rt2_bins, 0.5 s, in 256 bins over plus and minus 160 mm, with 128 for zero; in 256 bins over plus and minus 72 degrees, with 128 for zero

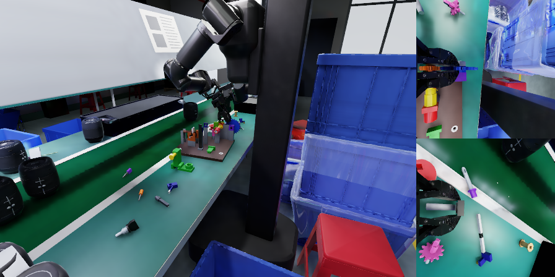R 208 -362 63, 26 -44 -86, -86 -51 0, 32. L 83 -147 139, -53 -7 -84, -11 99 -2, 8. Camera -341 1039 533, 40 -83 -38, -90 -43 0

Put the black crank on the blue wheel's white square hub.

0 110 150 143 117 127 169 255 128 128 128 128 128 128 255
